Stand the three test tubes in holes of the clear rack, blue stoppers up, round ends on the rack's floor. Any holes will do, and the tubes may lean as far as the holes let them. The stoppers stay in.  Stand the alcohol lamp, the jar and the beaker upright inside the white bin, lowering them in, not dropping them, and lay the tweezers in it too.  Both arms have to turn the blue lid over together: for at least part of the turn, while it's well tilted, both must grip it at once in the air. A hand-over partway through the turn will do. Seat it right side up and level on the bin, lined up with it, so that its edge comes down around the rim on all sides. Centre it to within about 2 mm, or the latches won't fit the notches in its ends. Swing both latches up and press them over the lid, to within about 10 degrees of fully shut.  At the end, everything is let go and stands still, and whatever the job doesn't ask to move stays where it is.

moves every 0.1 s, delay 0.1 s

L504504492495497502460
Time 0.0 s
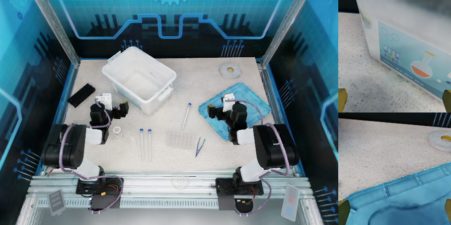C560 R558714390479537590597498524093 L430716391515538591599487490093

L508508484491494504460
L518504476489493505460
L524497472491493506469
L520496474492492505478
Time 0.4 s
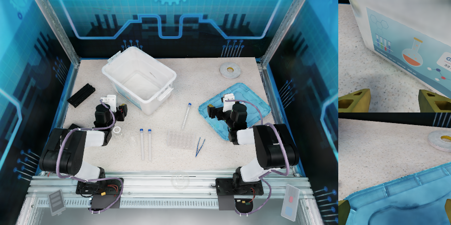C560 R558714390479537590597498524093 L437716385513545588599491490030

L518500474492492505493
L519501475492493504500
L524497475494494504500
L514492485497494502500
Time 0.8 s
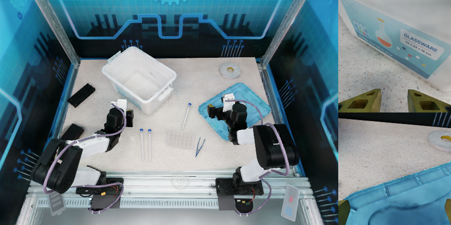C560 R558714390479537590597498524093 L447718376511554584599496490024

L515488488499494501500
L519487488500495501500
L530486484500497501500
L522485490501497500500
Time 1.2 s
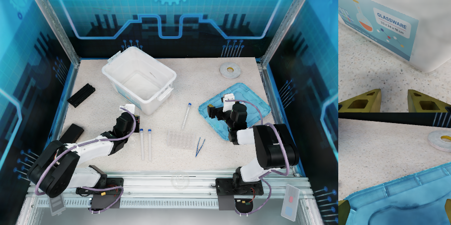C560 R558714390479537590597498524093 L456719369511558581599499488024

L519487490500496500500
L521491488498496500500
L530493482497498501500
L522494487498497501500
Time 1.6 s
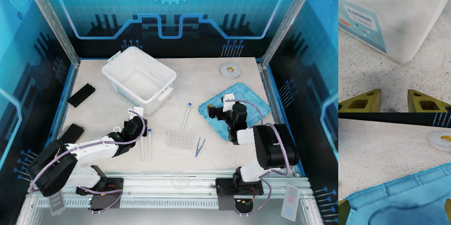C560 R558714390479537590597498524093 L466717364513559579599499484024

L519499487496496503500
L519502484495496504500
L527503480494498504500
L520500485496498503500
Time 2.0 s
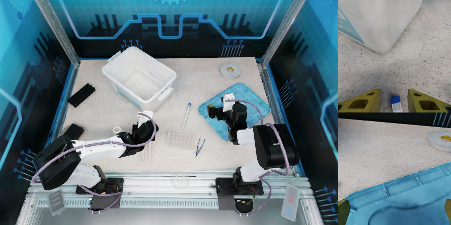C560 R558714390479537590597498524093 L476719358514564575598500481024

L517501485496497504500
L519502484495497505500
L528503479495498505500
L520501484496498504500
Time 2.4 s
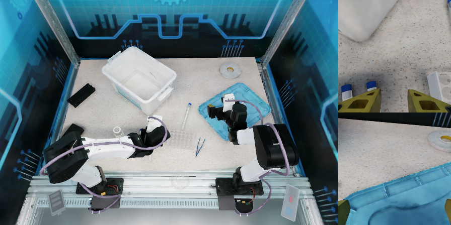C560 R558714390479537590597498524093 L485721352514570570598502478024

L517501484496497504500
L518501482496497505500
L526501478495499505500
L520500482497499505500
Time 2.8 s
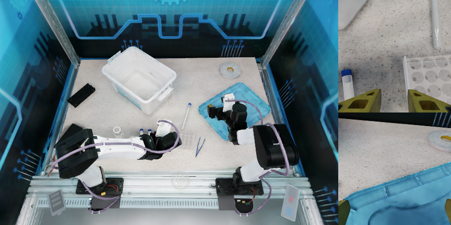C560 R558714390479537590597498524093 L494722345515574566597502476024

L518499482497499504500
L519500481497500504500
L528500476496502504500
L521499481497501504500
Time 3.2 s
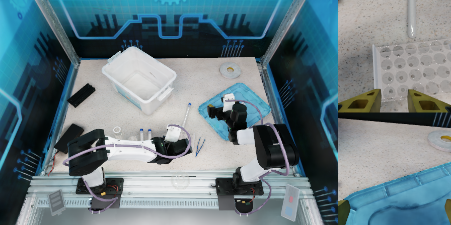C560 R558714390479537590597498524093 L503722339516576563596503472024

L521500480496501503500
L521500478496502503500
L527501473496503503500
L521501477496503503500
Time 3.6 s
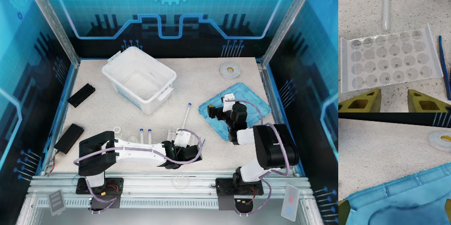C560 R558714390479537590597498524093 L513722332519578559595502468024

L517503480496502502500
L514504484497501502500
L514505485497501503500
L514504484497502503500
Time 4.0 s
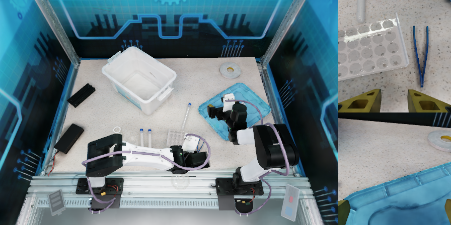C560 R558714390479537590597498524093 L519723327522580556593500464024

L511502487498501502500
L507501491
L504504494499500503500
L503506497499500503500
